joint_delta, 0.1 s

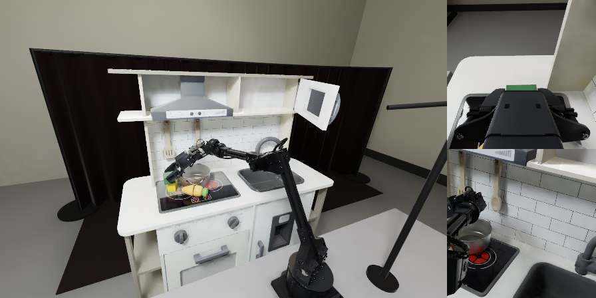R joints 18 30 -21 58 68 -86, 398 257 64, 4 84 -54, 100 -6 -1, 39. Camera -197 337 396, 84 -40 -37, -42 -91 3

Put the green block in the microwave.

R502477465483533553493
